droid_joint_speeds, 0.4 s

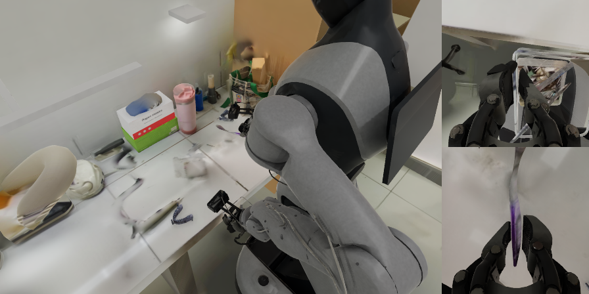R joints -84 -71 55 -116 -78 8 73, 340 -55 54, 42 28 -86, 54 -84 -1, 14. L joints 162 -75 -91 -132 69 9 -16, 89 269 30, 55 -2 -84, 12 -99 10, 2. Camera -205 595 893, 49 -46 -74, -69 -72 0

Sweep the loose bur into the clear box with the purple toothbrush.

[0.08, -0.17, -0.09, 0.14, -0.10, 0.09, -0.05, 1.00, -0.31, -0.03, 0.09, 0.36, 0.02, -0.02, 0.06, 1.00]
